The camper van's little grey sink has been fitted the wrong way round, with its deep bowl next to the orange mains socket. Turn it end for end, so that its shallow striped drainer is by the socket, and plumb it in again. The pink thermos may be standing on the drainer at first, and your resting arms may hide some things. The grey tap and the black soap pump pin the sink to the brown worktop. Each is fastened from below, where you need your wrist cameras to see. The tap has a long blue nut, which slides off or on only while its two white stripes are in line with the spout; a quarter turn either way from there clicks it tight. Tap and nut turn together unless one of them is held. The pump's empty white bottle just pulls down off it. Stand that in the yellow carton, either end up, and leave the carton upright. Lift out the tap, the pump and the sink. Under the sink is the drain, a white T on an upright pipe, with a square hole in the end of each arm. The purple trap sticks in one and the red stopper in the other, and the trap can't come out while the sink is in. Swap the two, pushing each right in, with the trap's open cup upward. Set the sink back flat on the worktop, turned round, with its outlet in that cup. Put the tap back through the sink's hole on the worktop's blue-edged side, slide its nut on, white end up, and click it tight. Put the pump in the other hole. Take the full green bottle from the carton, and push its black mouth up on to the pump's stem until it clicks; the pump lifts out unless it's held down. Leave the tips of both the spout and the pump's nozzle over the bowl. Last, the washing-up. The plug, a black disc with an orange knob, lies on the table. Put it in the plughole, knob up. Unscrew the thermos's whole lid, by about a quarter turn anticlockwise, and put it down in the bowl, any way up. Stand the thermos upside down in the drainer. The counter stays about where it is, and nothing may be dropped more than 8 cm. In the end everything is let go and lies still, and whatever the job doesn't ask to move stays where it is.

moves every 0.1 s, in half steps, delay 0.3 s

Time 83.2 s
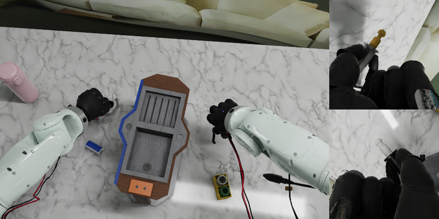C570 R542749325483589459512460409015e591645259 L442763349486598510552498585019e389698245

R514568501485482467490 L496554506505500510490
R516564503487484469490 L502548500
R510544499490490481490 L502528502
R510536499493494489490 L500510502
R508536499495494488490
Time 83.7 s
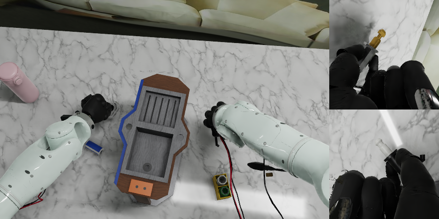C570 R545761326508587451513450414015e580650268 L441774350478597514553499585019e393701247

R506538496495494488490
R504528496495496492490
R504522496
R502520496
R502520494
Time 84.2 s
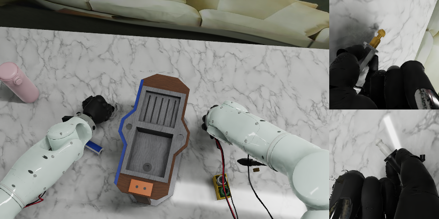C570 R546768327517584448512446417015e572655272 L441775350478597514553499585019e394702247

R502520496
R502520496
R500520496
R500514494
R500508494
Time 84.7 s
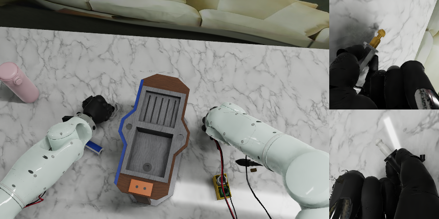C570 R546772327517584448512446417015e571658272 L441775350478597514553499585019e394702247

R500506496
R500506496
R500504496
R502504496
R502504496
R500504496
R500504496
R500504496
R500504496
R500504496
R502502496
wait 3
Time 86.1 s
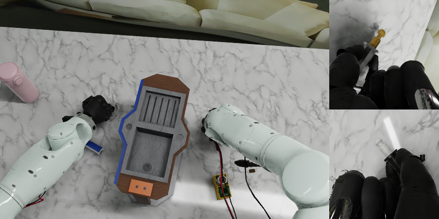C570 R546774326518583447512445417015e570659272 L441775350478597514553499585019e394702247

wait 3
R500500500500500500514 L502502500500500500514
R502502500500500500505
R502502500500500500520 L502502498500500500521
R500500500500500500516 L500502498500500500511
R500500500500500500509 L500502498500500500505
L500504496
L500504496
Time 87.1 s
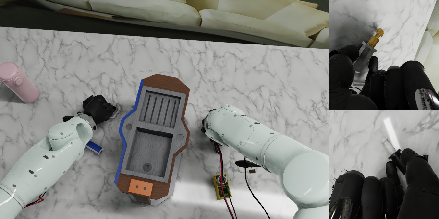C570 R547774326518583447512445417029e570659272 L441775351478596515553499585035e394702247

L500504496
R496476498500500504500 L502472496498500498500
R494452496503502508500 L504444494
R484454495505506516500 L507424491497498492500
R477472492508510521500 L513426483495496488500
R477484486508510521500 L515432481493494489500
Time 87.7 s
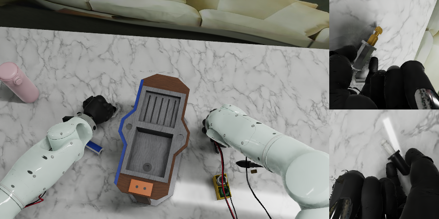C570 R546770325516583447513445417032e573657271 L442770349479597514552499585035e392701247

R477484486508510521500 L516432479493494489500
R475484486508510523500 L517428481493496489500
R475486486508510523500 L515430481493498491500
R475486486508510525500 L515430483493496491500
R475484486508510525500 L517428483493496489500
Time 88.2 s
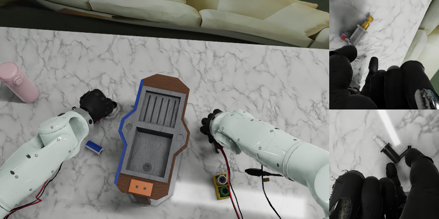C570 R541765322496588453515454413032e582653266 L446753344489599506548500588035e387697245

R479488484506510524500 L517428485493496489500
R476490482506510524500 L515428485493496491500
R475490484508510523500 L519428482493496491500
R475490484506510524500 L521428484493496491500
R472486478506512530500 L521438486495496490500
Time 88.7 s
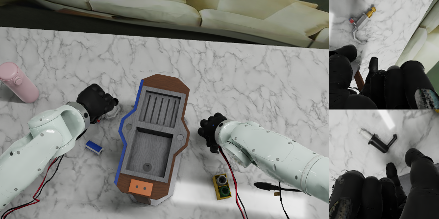C570 R535761319473588460516463408032e591654259 L451737339499600497545503589035e385694245

R468484476511516533500 L523444486497496490500
R468486472511516535500 L523450484495496490500
R466486473509514535500 L523450486495496492500
R468486474509516533505 L529452486495494492500
R466486475509516533505 L535456481497494490500
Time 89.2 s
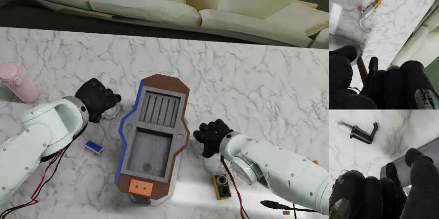C570 R528757314447580472514476404032e599657252 L456723334507599491541505591035e386693248

R466486471509514535500 L537458481497496490500
R468486472509514535500 L537460481495496490500
R470490474507514532500 L550464478497492488500
R474492478506512526500 L562470473499490488500
R476492480506510524500 L566476469497492488500
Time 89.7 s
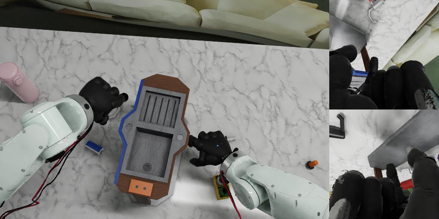C570 R519752309422561488507488401036e603664244 L464713329515598487537507593035e389694251

R476492482506510524500 L570488470499492488500
R476492482506510524500 L572496472501492490500
R476492482506510522500 L574504468501492490500
R474492480506510524500 L572510472503492490500
R474492482506508524500 L570516472503492492500
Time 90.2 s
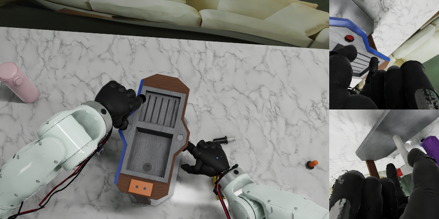C570 R514749305410543500499496400036e604670241 L479708323526596488527504596035e398698255

R479496484504508520500 L562520473501494492500
R487498489503506514500 L548514478500498494500
R481494487505508518500 L523508488
R479492486506510522500 L508504495
R476494482504508522500
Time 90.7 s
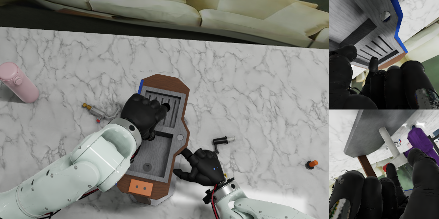C570 R508747301404526508492500400036e602677240 L494711318534594494520500598035e406703256

R487500491503504512500
R489500493503504510500 Le493492507
R490496495503506512500 Le493490507
R485496491503506512500 L496500502
R487496493503506512500
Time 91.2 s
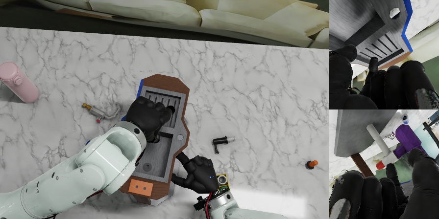C570 R505745298402511515485503401036e599683240 L495712317534594493520500598035e407704256

R487496491503504512500
R489498493503504510500e493526487
R494500496500504506500e497518486
hold
hold
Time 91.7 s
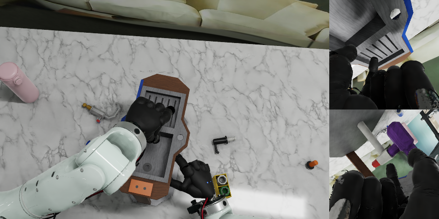C570 R502743296402501519481505402036e597687239 L494712318534594493520500598035e406703257

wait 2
Le485478513
Le470456526
L496498504e463442533
L496498504e466438533
L494498504e468436531
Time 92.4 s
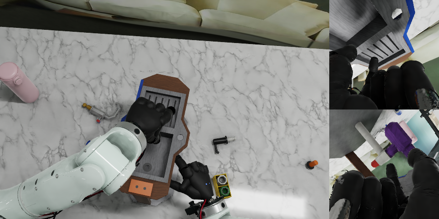C570 R501744296402500520480504402036e596689238 L495712317535593492520501598035e404699259

L494498504e472434528
L494498504e476432528
L496498504e480430526
L496498504e484428523
L494496504e488426523
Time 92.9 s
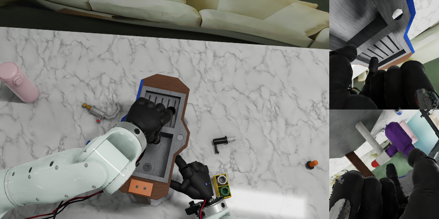C570 R501744296402500520480504402036e596689238 L495712317535593492520501598035e397683266

L494496506e492426521
L496496506e495426518
L496496504e499424516
L496496504e503422514
L494496506e507424511
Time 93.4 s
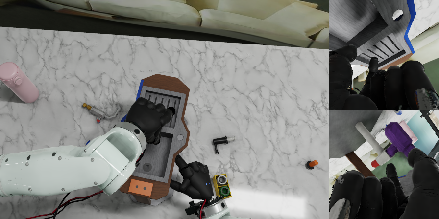C570 R501744296402500520480504402037e596689238 L495712317535593492520501598035e394666272

L496496504e511424511
L498496504e517424509
L498496504e521424506
L498496504e524426504
L498496504e528426502
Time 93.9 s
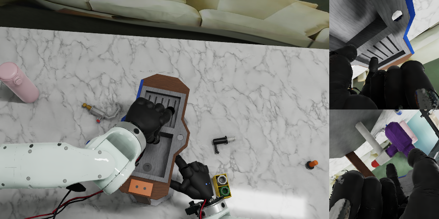C570 R501744296402500520480504402037e596689238 L495712317535593492520501598035e395648274

L498496504e532428499
L496496504e534430497
L498496504e538432495
L498498502e542434493
Le545436490
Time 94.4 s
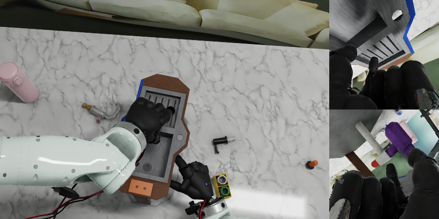C570 R501744296402500520480504402037e596689238 L494712318535593492520501598035e402630274

Le547438488
Le551442486
Le553446484
Le557448481
Le557454481
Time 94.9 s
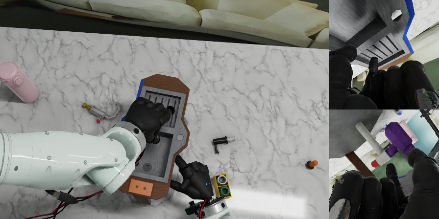C570 R501744296402500520480504402037e596689238 L495712318535593492520501598035e412616272

hold
hold
hold
hold
hold
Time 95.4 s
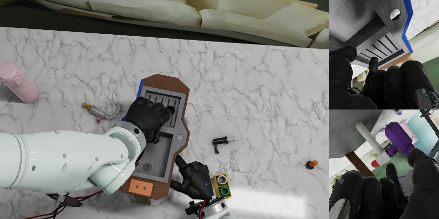C570 R501744296402500520480504402037e596689238 L494711318534594493520500598035e422607269

L500512500
L500522500
L500526498
L500522498
L500512500
L498512500
L500514500
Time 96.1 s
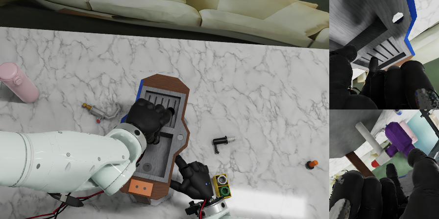C570 R501744296402500520480504402037e596689238 L495715318534594493520500598035e423609271

L500518498
L500518498
L498512500500500500463
L498506500500500500463
L498502500500500500490
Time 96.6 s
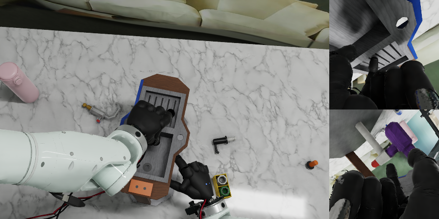C570 R501744296402500520480504402037e596689238 L495718318534594493520500598035e424611272

L498502500500500502490
L498502500500500502490
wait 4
L498474500
L498448500
L502428502
L504426502
L506432502502506498490
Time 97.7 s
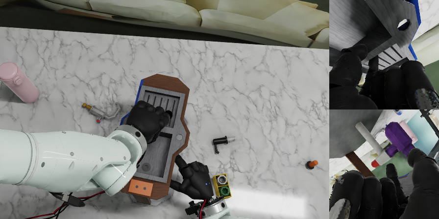C570 R501744296402500520480504402037e596689238 L494715318532594493520501598013e423609270

L506442500502510498490
L504466500500522500490
L506486498500534502490
L502496502498536504490
L502496502498534504490
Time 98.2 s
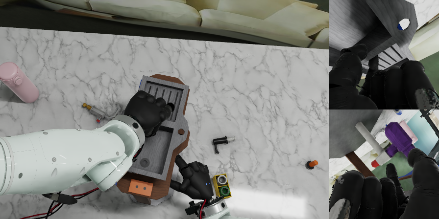C570 R501744296402500520480504402037e596689238 L496702317532594489530501595013e420601262

L502496502498534502490
L504496500498534502490
L504498502498534502490
L506498502498536502490
L506500500498536504490
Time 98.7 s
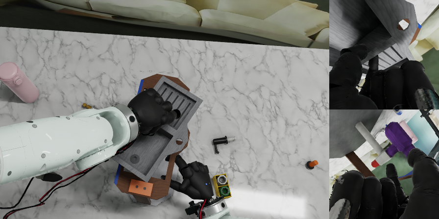C570 R501744296402500520480504402037e596689238 L497701315523595478560504580013e418600261

L508500499498536504490
L508500499498536502490
L508500501498536502490
L508500499496536502490
L512498497496536502490
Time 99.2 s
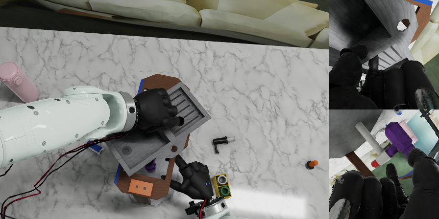C570 R501744296402500520480504402037e596689238 L498701314511595470583508555013e420602264

L512498499498536502490
L512500499498536502490
L512500497496536502490
L514500497496538502490
L514498497498538502490
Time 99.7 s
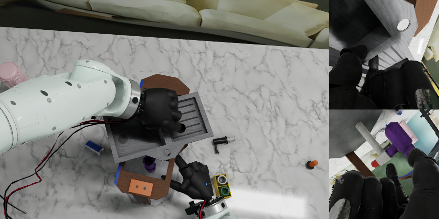C570 R501744296402500520480504402037e596689238 L500701314496594467596512524013e423607269

L516500497498536502490
L514504497496532502490
L514508497496530500490
L512520497498520500490e539518513
L510526497498510500490e537508507
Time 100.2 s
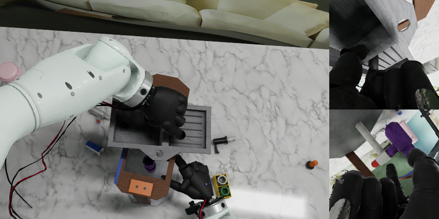C570 R501744296402500520480504402037e596689238 L501701312482593468598516491013e429614275

L500524500500506502490
L500520502
L502516500
L502516498e518498499
L500516500e522496498
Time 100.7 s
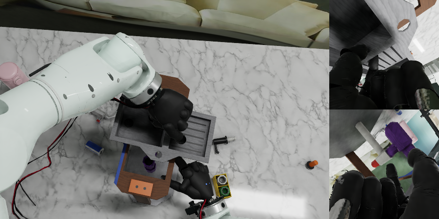C570 R501744296402500520480504402037e596689238 L503706312478593470597516480013e435618278

L498516500
L500514500
L502510500
L500504500
hold
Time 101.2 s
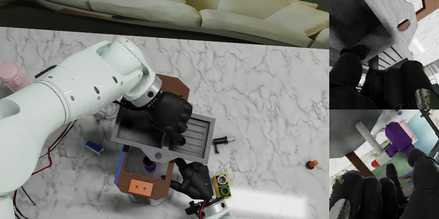C570 R501744296402500520480504402037e596689238 L503710312478593470597516480013e438618278

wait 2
L502506500500500502490
L504512500502498502490
L504512500
L502512498500500504490
L504514500e522500498
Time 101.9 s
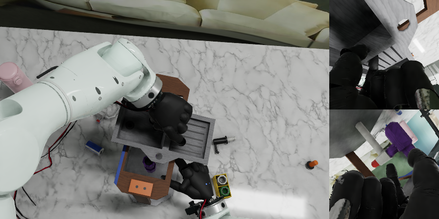C570 R501744296402500520480504402037e596689238 L503711312478593470597517481013e439619278

L504512500e520498498
L500512500
L498514500
L500500500
L500500500
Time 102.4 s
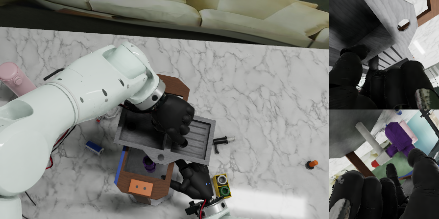C570 R501744296402500520480504402037e596689238 L504713312477593470596518481013e441619278

hold
hold
hold
hold
R480500504
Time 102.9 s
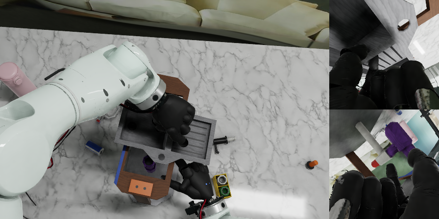C570 R501744296402500520480504402037e595690239 L504713312476593470596518481013e442619278

R464498507
R458498507
R468500507
R478502504
R484502503e491514493
R484502503e493516491
R486500503
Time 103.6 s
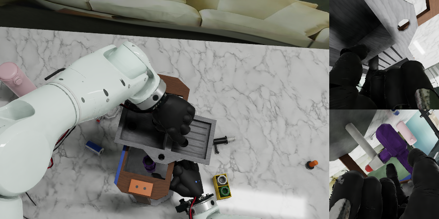C570 R494743298402500520480504402037e592692241 L504713312476593470596519481013e442619278

R486500503
R486502503
R484502503
R490502501500500500462
R498500500500500500462
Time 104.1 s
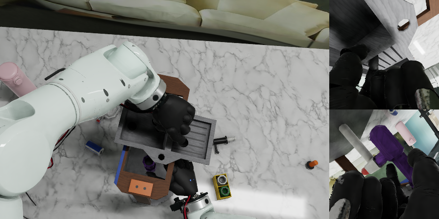C570 R490743299402500520480504402037e590695241 L504714312476593470596519481013e442619278

R502502500500500500482
R502502500500500500482
R502502500500500500482
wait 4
R502500500494500500490
R500496502490500501490
R500496500
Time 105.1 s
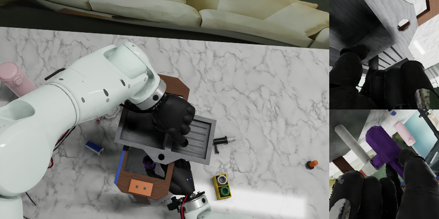C570 R489743299402499520480504402021e589695241 L504714312476593470596519481013e442619278

R500498496502500500490
R500500494
R498502494504498502490
R500500500500500500490
R500500500500500500490
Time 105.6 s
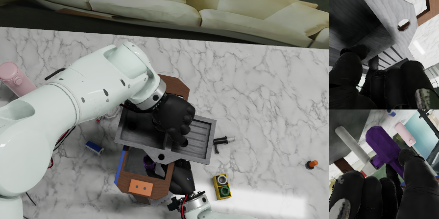C570 R489743299402499520480502402021e590695241 L504714312476593470596519481013e442619278

hold
hold
hold
hold
R500498500498500500490
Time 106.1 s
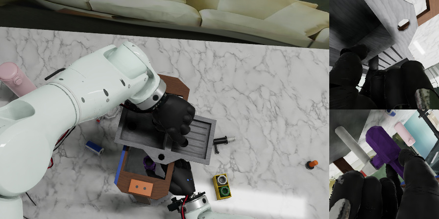C570 R489743299402499520480502402021e590695241 L504714312476593470596519481012e442619278

R500496500494500500490
hold
hold
hold
hold
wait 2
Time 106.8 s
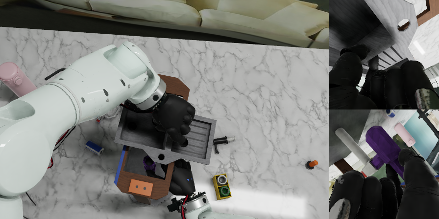C570 R489743298402499520480500402021e590694241 L504714312476593470596519481012e442619278

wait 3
R500498500
R498498498
R498498496
R498500494
R497500488
R497500482
R495502482498498502490
R493504485
R493504483
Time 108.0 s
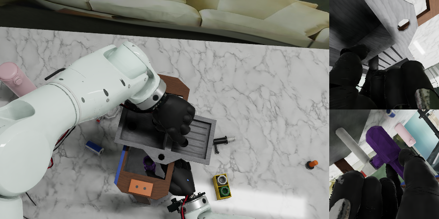C570 R489742297402500520480500402021e590694240 L504714312476593470596519481012e442619278

R493504483
R491504483
R490504481
R492504481
R492504481e501512484
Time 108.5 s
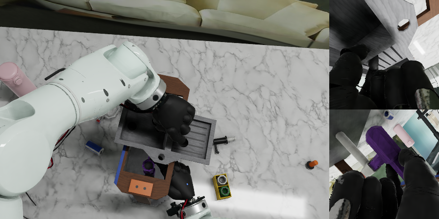C570 R488743295402499520480500402021e590695239 L504714312476593470596519481012e442619278

R492502481e501512482
R495502484
R495500490
R498498496
R498498496
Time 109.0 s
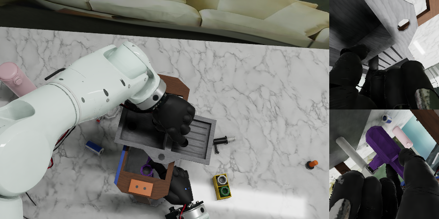C570 R487743292402499520480499402021e591696237 L504714312476593470596519481012e442619278

R498500496
R498500496
R498500496
R498500496
R498500496
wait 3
R528500494 L500500500500500498514
R557498487 L500500500500500498508
R575500484508498501490 L500500500500500498523
R573496482514496503490 L502498500500500498517
R571504484512494501490 L502500498500500500510
R571500488514494501490 L504484496
